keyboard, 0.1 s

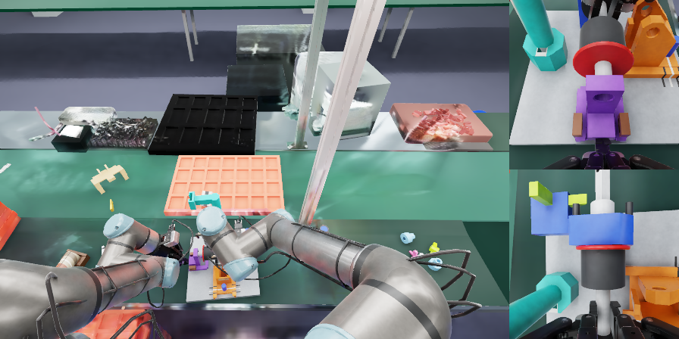R -119 895 438, -3 98 20, 9 20 -98, 16. L -254 954 427, 47 88 4, 9 0 -100, 1. Camera 974, 0 73 68, 100 0 0

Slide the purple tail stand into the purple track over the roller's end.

R> x16 L> d1 x1
